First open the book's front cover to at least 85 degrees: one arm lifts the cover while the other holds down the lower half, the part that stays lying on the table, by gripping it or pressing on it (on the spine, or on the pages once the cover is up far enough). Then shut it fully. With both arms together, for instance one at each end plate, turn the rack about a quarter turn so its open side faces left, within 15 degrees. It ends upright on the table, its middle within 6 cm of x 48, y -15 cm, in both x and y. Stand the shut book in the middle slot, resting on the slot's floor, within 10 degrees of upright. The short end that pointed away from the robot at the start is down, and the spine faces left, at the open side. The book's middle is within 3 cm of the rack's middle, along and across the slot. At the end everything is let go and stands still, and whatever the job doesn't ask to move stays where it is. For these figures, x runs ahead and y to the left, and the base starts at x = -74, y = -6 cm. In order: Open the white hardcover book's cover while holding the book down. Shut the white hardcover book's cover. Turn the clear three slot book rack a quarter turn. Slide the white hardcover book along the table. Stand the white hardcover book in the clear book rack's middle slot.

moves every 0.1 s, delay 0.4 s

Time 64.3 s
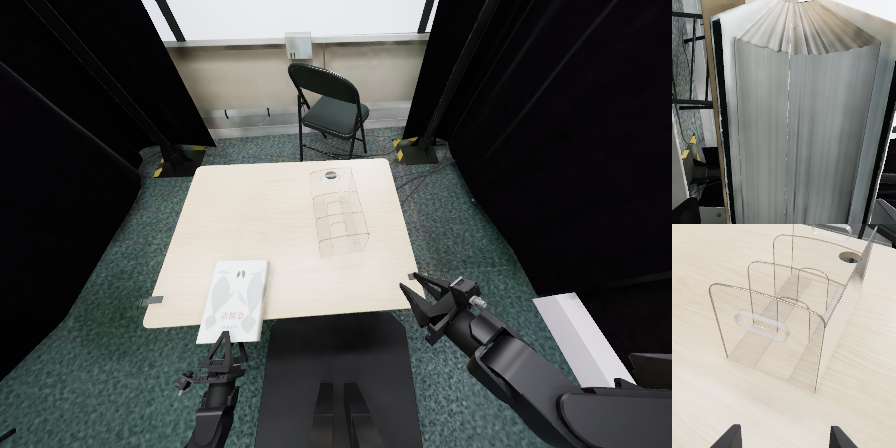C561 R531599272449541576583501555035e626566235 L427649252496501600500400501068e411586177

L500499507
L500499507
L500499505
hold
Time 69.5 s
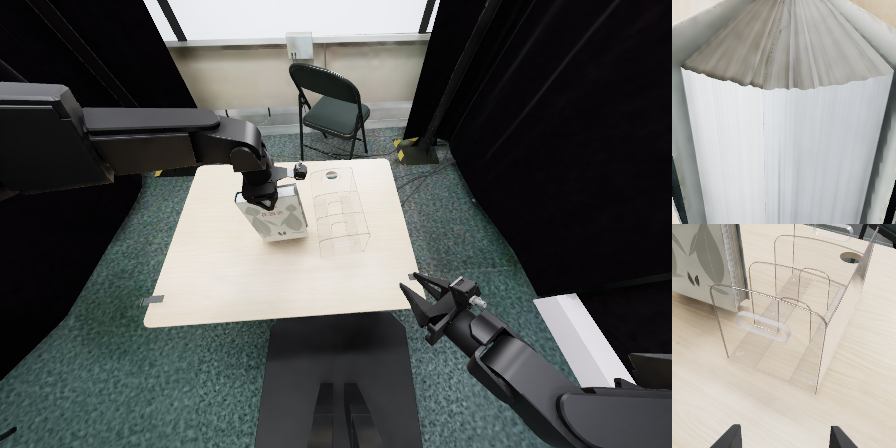C561 R531599272449541576583501555035e626566235 L453607322499600498516498401039e391526291

L502493505
L502494505
L502496503
L501498502
hold
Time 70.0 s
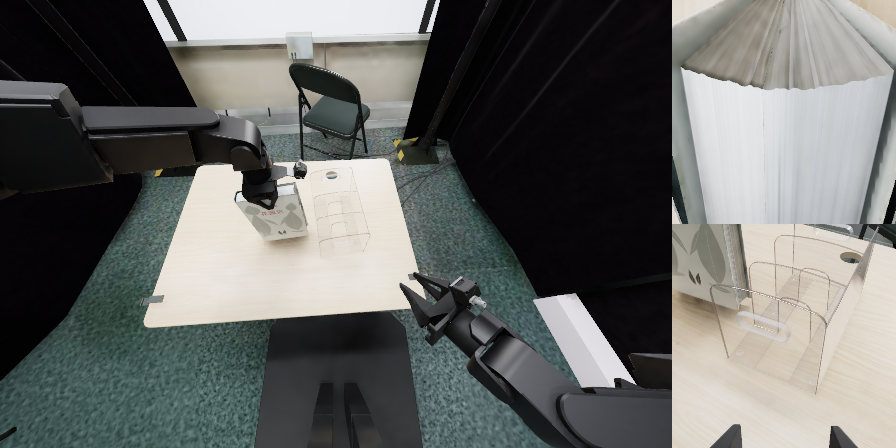C561 R531599272449541576583501555035e626566235 L453607323499600498517498401039e391526291

hold
hold
L510499504501501503490
L519498508502502506490
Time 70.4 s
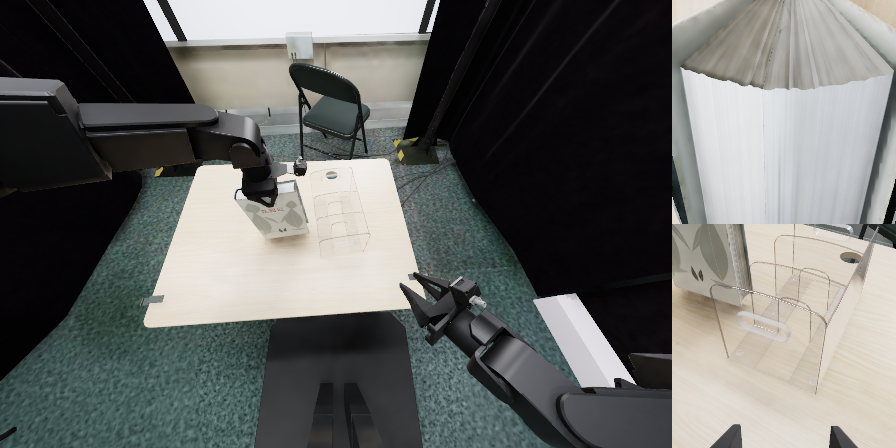C561 R531599272449541576583501555035e626566235 L453606324500600499517499401039e391525292

L534499509501503504490
L540501507
L540504504e535498522
L538504504e535496521
L536503505
L537503506
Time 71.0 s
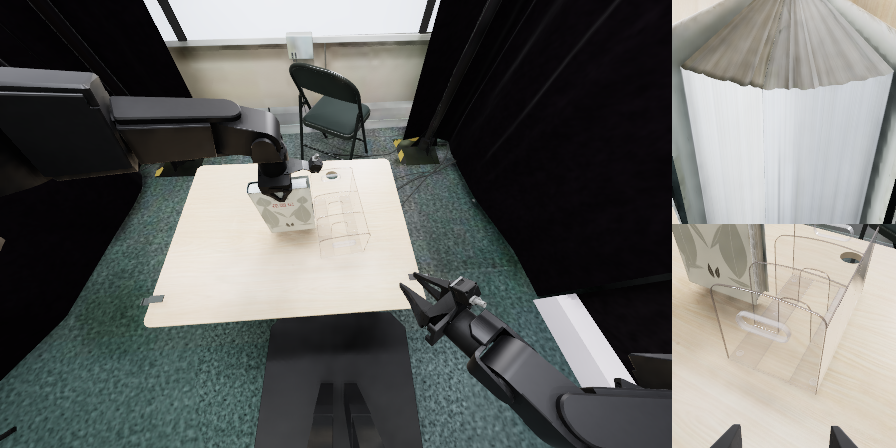C561 R531599272449541576583501555035e626566235 L463604327495600502515503401039e399526297

L535505505
L534505505e535497513
L527508503e531496510
L518510504
